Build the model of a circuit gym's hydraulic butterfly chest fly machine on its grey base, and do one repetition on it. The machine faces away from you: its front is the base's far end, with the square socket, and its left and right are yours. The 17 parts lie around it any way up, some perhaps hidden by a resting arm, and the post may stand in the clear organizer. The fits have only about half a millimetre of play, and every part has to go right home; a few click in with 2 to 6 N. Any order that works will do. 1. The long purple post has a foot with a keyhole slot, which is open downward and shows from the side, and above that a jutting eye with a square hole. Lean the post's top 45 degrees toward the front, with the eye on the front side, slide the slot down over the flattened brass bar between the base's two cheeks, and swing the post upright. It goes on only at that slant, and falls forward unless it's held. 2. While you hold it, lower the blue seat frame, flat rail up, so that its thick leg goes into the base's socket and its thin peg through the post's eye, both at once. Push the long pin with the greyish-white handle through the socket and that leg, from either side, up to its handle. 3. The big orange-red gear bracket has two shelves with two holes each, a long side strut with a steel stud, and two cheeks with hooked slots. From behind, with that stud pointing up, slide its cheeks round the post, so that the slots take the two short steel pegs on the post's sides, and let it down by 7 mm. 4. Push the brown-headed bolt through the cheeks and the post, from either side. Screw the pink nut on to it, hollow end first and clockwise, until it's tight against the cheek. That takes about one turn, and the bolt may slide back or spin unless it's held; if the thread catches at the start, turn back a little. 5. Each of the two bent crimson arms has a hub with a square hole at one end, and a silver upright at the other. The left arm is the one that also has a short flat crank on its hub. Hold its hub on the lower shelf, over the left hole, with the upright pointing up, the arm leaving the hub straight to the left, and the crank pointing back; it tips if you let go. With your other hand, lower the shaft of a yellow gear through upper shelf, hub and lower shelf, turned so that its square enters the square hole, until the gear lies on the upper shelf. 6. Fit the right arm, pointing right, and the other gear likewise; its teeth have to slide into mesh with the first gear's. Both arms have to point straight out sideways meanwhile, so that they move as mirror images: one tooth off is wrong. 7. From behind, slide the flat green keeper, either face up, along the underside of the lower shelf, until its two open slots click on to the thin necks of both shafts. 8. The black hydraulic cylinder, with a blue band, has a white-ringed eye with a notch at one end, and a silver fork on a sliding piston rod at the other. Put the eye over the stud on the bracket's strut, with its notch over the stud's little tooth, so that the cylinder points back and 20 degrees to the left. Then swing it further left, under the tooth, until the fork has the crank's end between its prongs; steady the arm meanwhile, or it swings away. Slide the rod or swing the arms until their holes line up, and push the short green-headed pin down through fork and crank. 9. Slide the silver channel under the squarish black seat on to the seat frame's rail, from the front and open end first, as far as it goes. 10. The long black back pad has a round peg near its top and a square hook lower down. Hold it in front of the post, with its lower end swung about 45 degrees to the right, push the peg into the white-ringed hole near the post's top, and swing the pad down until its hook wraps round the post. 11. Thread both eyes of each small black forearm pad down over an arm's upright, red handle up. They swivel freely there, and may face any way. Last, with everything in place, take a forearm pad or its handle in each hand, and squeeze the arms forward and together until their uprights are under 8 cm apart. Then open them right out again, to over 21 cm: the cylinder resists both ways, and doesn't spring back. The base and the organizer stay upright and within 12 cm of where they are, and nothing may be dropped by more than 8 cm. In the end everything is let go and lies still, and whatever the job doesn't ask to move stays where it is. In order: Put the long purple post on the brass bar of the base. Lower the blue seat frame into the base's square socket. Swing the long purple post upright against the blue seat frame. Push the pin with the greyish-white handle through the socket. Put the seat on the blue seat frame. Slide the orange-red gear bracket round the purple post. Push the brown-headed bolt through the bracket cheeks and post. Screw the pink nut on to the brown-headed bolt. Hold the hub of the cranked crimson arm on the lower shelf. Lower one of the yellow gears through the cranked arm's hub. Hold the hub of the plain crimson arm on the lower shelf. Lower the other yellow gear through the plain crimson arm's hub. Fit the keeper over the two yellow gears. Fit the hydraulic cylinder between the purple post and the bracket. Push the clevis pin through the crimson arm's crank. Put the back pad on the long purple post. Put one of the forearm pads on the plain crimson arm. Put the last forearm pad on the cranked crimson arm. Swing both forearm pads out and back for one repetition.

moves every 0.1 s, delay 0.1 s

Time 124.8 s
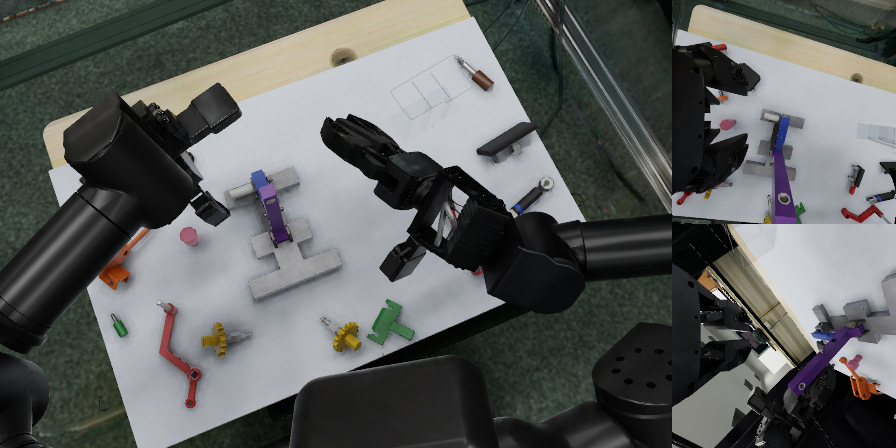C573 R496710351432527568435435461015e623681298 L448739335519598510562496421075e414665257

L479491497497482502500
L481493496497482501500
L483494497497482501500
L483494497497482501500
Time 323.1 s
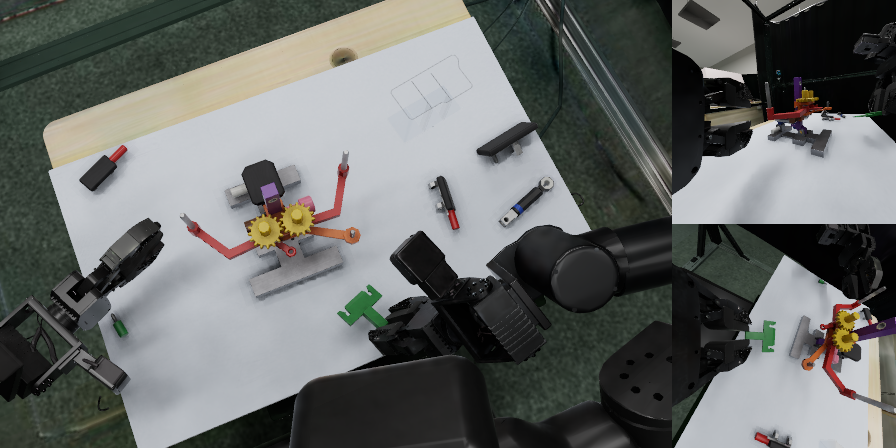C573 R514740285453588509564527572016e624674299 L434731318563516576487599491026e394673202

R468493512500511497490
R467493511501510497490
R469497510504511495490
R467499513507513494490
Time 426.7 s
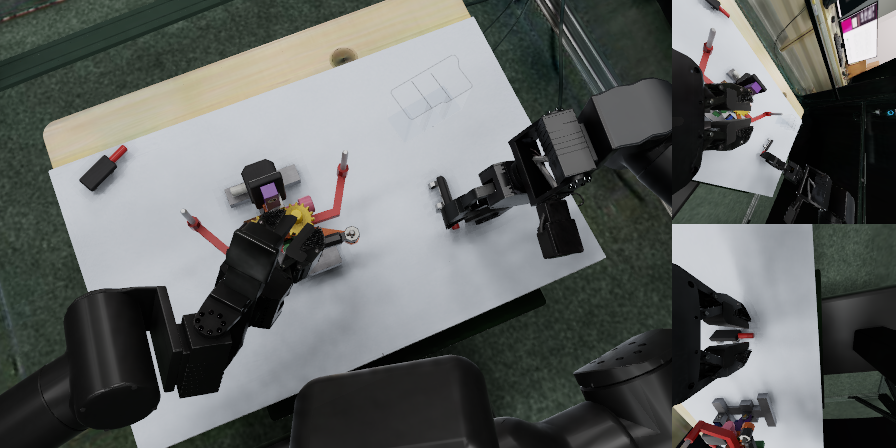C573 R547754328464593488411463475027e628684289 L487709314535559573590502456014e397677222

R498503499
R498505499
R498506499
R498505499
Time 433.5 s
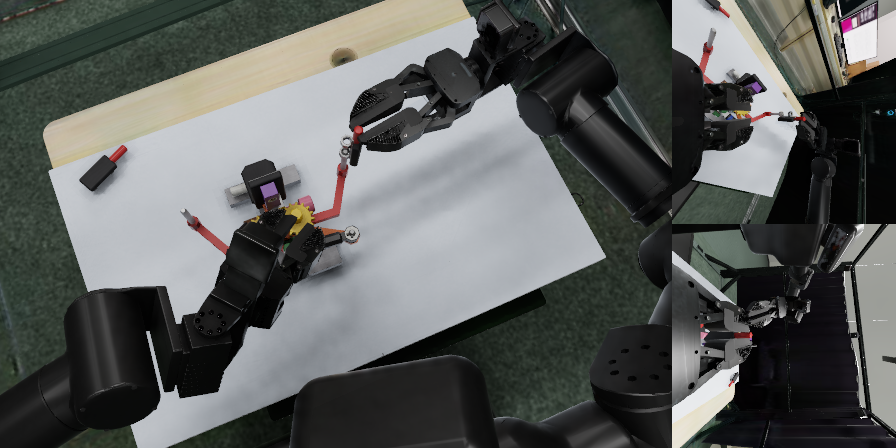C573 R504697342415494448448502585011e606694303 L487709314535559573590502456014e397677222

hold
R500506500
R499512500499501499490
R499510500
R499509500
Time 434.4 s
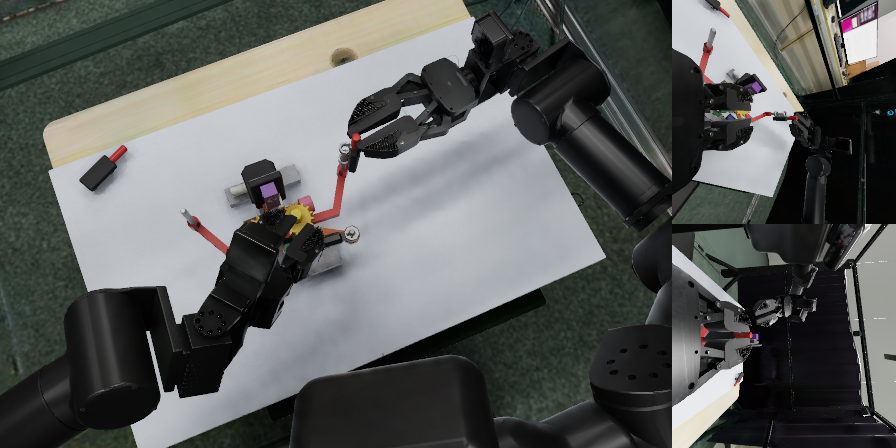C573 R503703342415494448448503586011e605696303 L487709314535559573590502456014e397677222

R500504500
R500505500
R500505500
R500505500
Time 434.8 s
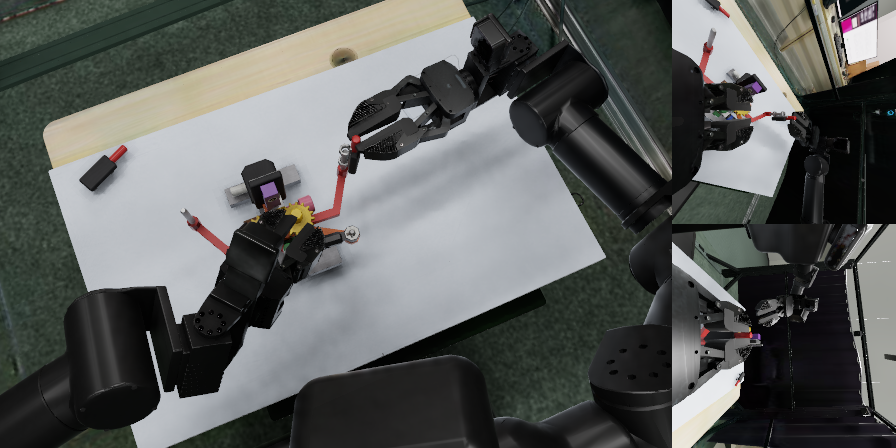C573 R503705342414494448448503586011e604697303 L487709314535559573590502456014e397677222

R500504500
R500503500
hold
hold
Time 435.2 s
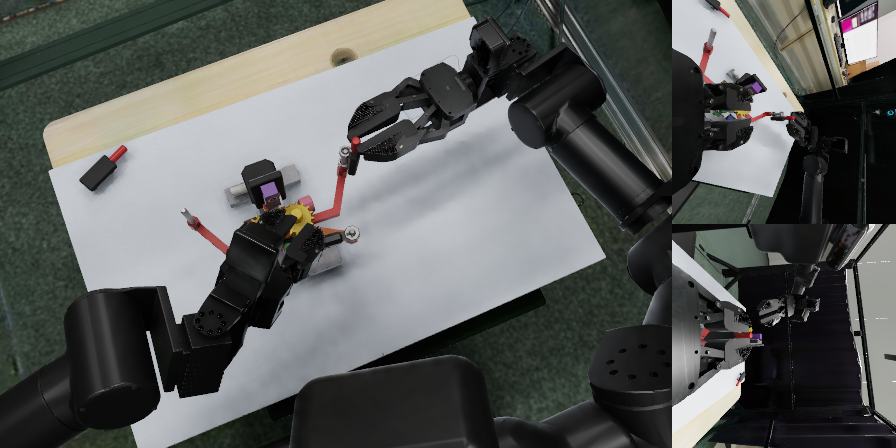C573 R503706342414494449448503586011e604697302 L487709314535559573590502456014e397677222

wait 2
R500503500499500500508
R500506500
R500507500
R500506500
R500503500
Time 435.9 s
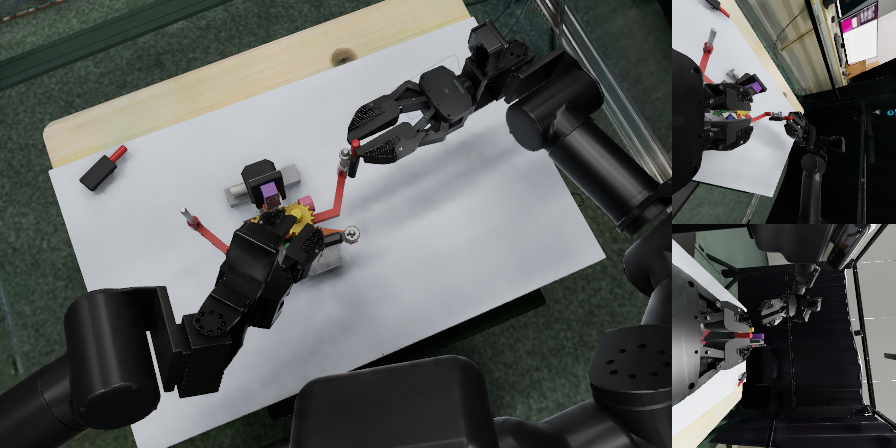C573 R503709342414494449448503586012e603698302 L487709314535559573590502456014e397677222

R500502500
R500502500
R500503500
R500503500
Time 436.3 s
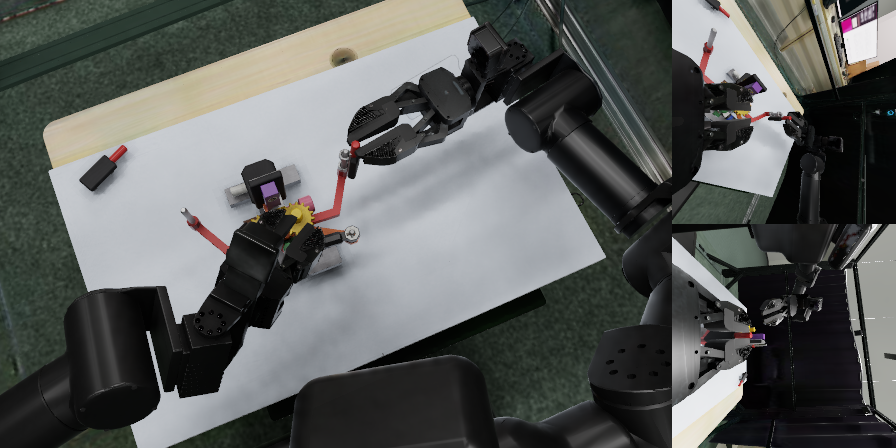C573 R503709342414494449448503586012e603698302 L487709314535559573590502456014e397677222

hold
hold
hold
hold
R500501500500500500514
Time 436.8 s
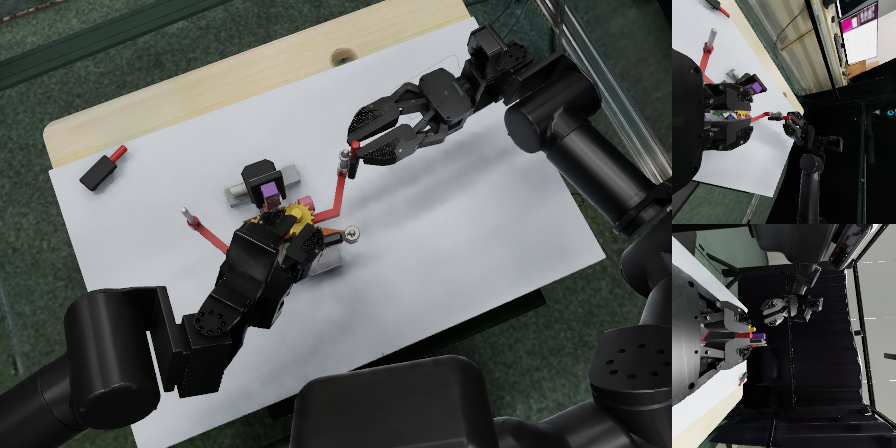C573 R503710342414494449448503586012e603699302 L487709314535559573590502456014e397677222

R500500500500500500511
R500499501500500500508
R501498501
R501498501
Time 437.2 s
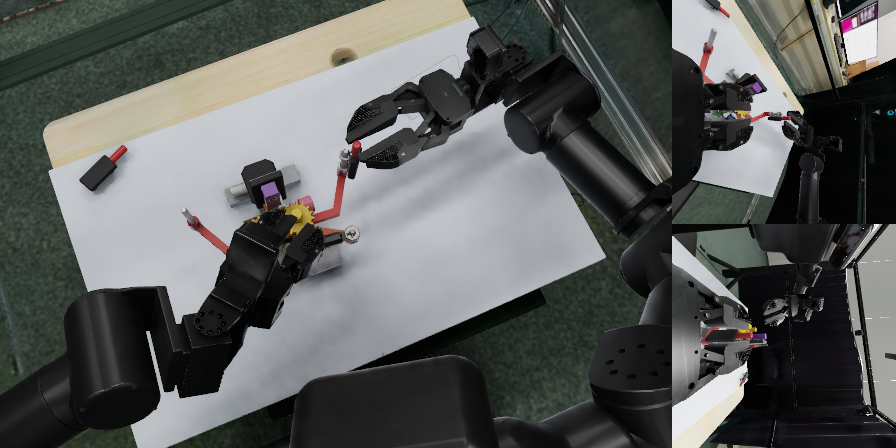C573 R503711341414494448448504585022e602699302 L487709314535559573590502456014e397677222

R501497501
R500497501
R500497501
R500497501
R500497501
R500497501
R500498501
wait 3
R505499503 L487494505502501499540
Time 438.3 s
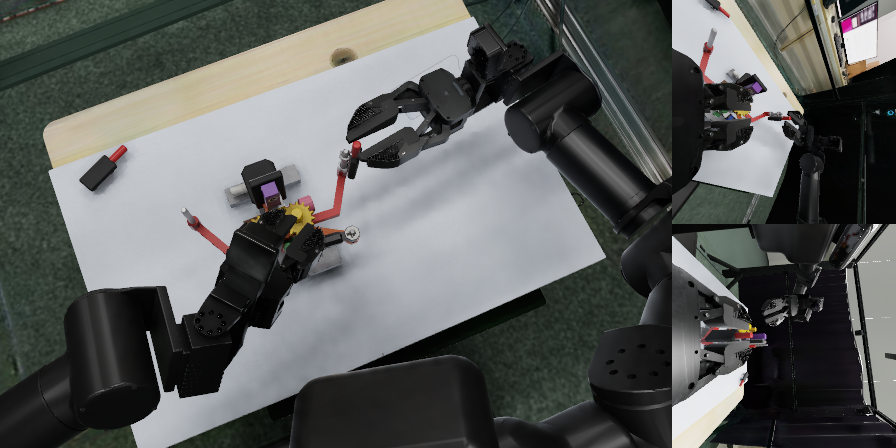C573 R503710342415494448448504585022e602699302 L487709314535559573590502456014e397676221

R509499506 L474489510503502498540
R511500508 L464488515503501499540
R512500508 L464491514502502500523
R513501508 L463494514501502502512
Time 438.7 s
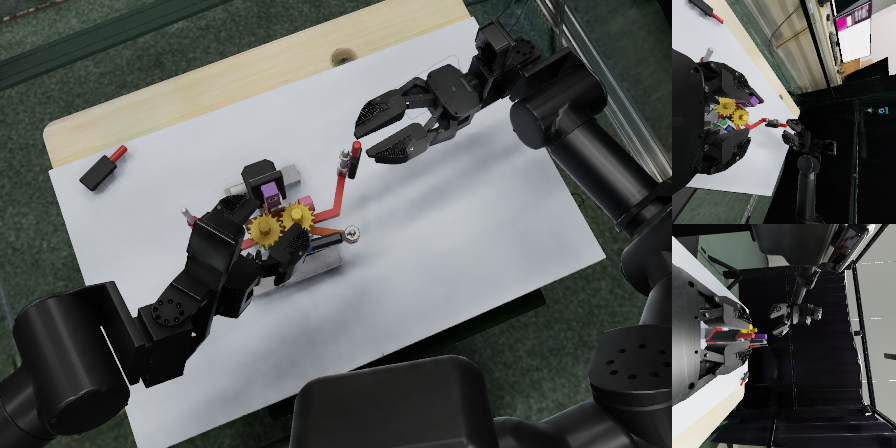C573 R506710343415494448448504585022e603698303 L479706317539556573588501452053e394673215

R512501508 L462494515501501502505
R502489504503501496500 L464495515500501503500
R492477500506500492500 L463498514500502504500
R487470496507499491500 L464498514500503503500
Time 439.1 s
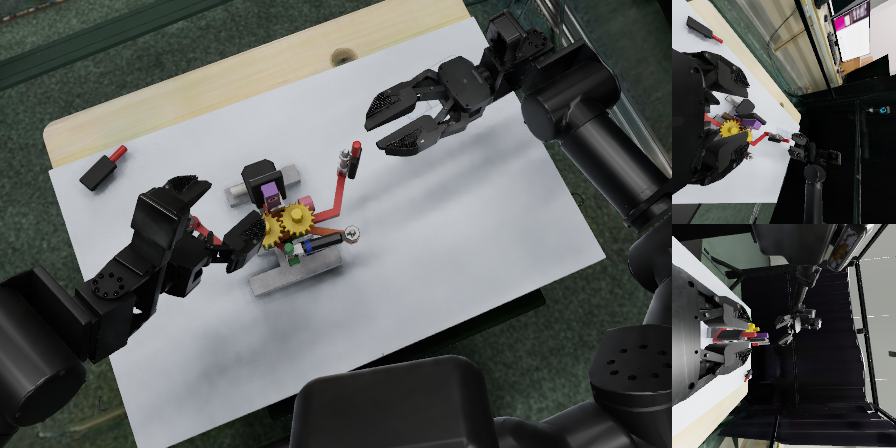C573 R509708346414499449449504586022e605695303 L464704323541557571585504448065e393669210

R484475494507499491500 L462501514498502504500
R484479493507498491500 L463503514497502505500
R483479493507498491500 L466504514498502505500
R482481494507499490500e500479511 L467507513497502505500
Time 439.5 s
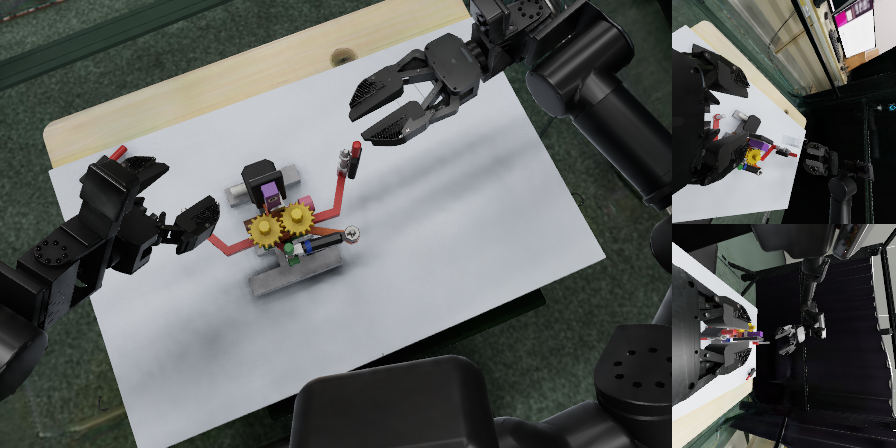C573 R504699345415513449449503586022e608688306 L451704327541561568583506444065e392667210

R481484494507499490500 L467509513495502505500e502503513
R481487493507499490500 L467509513495502505500e503503515
R480489493507499491500 L468510513495502505500
R479490493507498491500 L468513513494502505500
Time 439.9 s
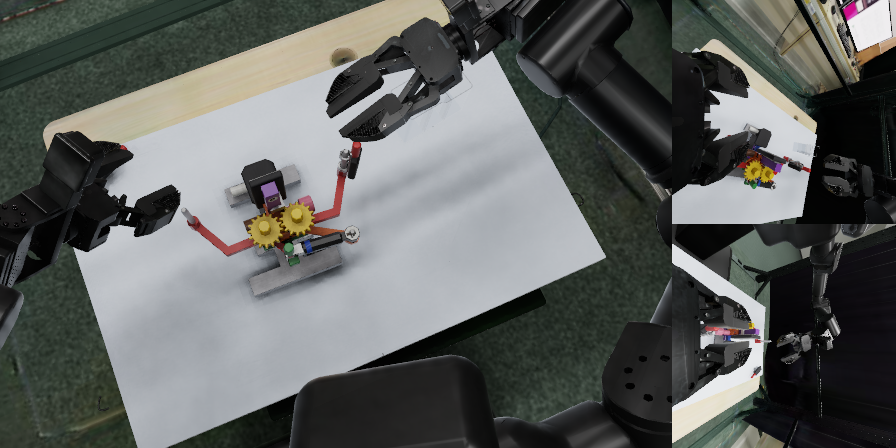C573 R495693342419533451449502586022e606680311 L435708332539569561579509440065e393667216

R479491493506498491500 L469514512494502505500
R479493493506499491500 L469517512494501506500
R479497494507499490500 L471519512493501506500
R479498493507499490500 L473519511492501505500
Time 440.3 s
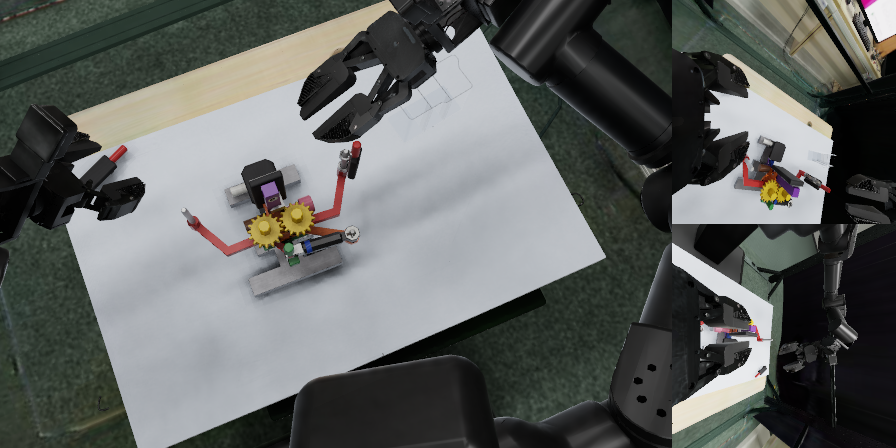C573 R487690340426548454448501585022e599674316 L422715337535577553577509437065e395666223

R480499493506499491500 L473521510492501505500
R481501494507498491500 L474524510491500506500
R481503495507498490500 L475525509491500506500
R482504494506499490500 L478526509491500505500
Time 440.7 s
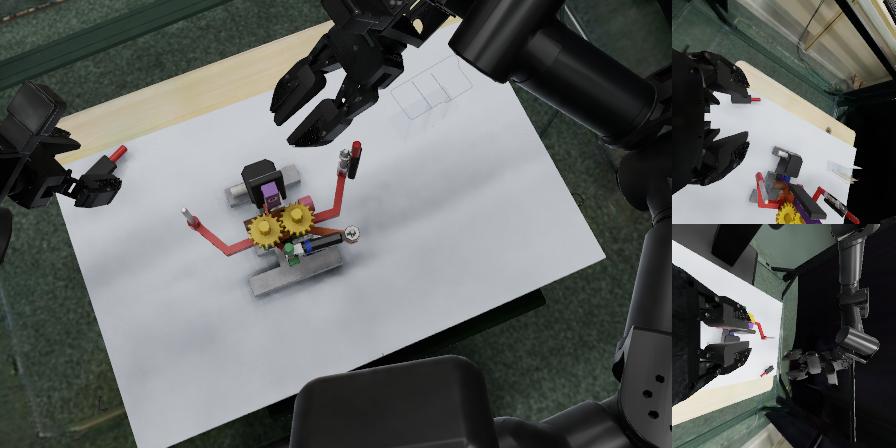C573 R479691338434562458447500585022e590669321 L411724341529586543576506435065e398664233

R483506495506499490500 L477528508490499505500
R485507496506499491500 L481527507491499504500
R491505497503499495500 L488517504495499503500
R495505499503500495500 L491515502496499502500
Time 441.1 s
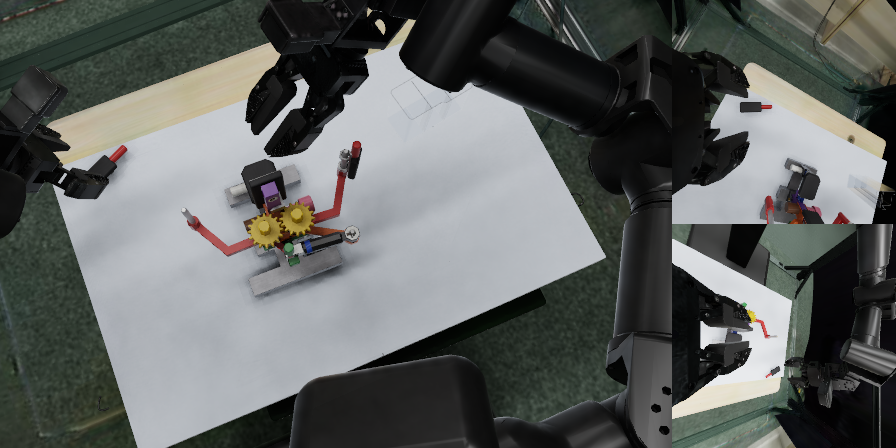C573 R473693336443573462445500584022e581664323 L403734344524592532576503435065e403664244

R495507500503500495500 L492515503495500502500
R493505497503499496500 L493516502495499502500
R496505500502500496500 L494512502496499502500
R497503500502500496500 L495510501497500501500
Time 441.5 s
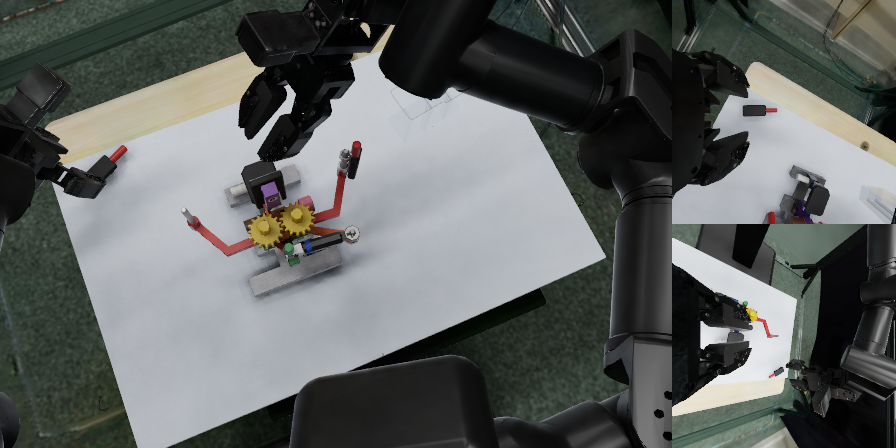C573 R470695335448578465445500583022e577662324 L400740344521594526577500436065e407665249

R497503500502500497500 L496508501498500501500
R497503499 L496507501
R498503500501500498500 L498507500498500501500
R499502501 L499505499
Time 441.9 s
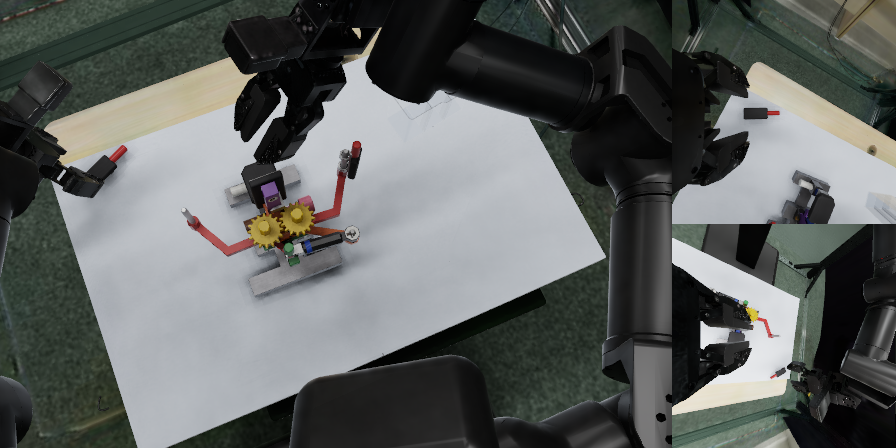C573 R469696335451581467445500583022e575660324 L398743345520595524577500436065e410666253

R499502500 L499505500
R499503500501500499500 L497505500498499500500
R498503500 L497506500
R499501500 L499504501
